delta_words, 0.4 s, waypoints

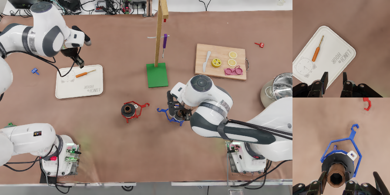R 179 883 257, -1 100 1, -9 -1 100, 36. L -357 779 483, 0 100 0, 72 0 -70, 28. Camera 1045, -1 93 36, 100 1 0

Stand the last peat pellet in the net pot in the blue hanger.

R left 2 up 1 away 1 tipaway 0 close 36 L right 0 open 1
